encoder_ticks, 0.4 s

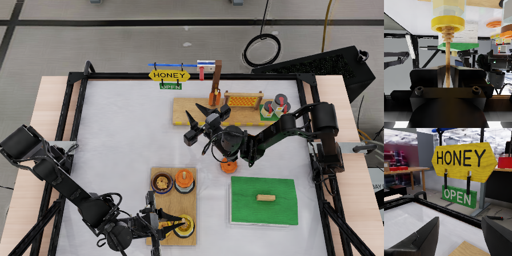R joints -3 117 47 71 48 -1, 150 -2 153, 77 64 0, 64 -77 0, 39. L joints -41 106 53 28 -48 -18, -203 33 147, 16 -95 -26, 99 16 0, 7. Camera -314 8 1000, 43 -1 -90, 0 -100 1
2017,3376,2578,2851,2593,2041,39,1587,3250,2651,2372,1501,1838,7

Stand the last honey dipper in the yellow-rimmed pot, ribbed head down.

2017,3376,2578,2851,2593,2041,40,1587,3295,2628,2440,1503,1839,0
